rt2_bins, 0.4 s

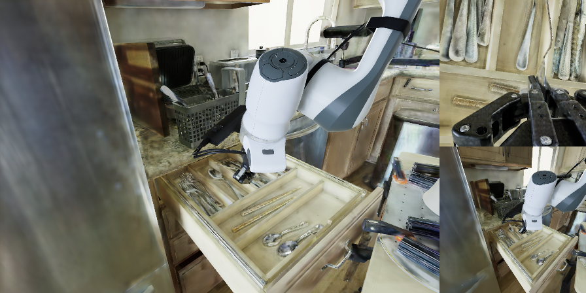R 431 245 -9, 35 -27 -90, -10 -96 25, 7. Camera 167 653 343, 59 -66 -46, -76 -64 -5

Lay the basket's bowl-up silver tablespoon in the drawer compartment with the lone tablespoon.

0 154 122 102 119 112 130 255
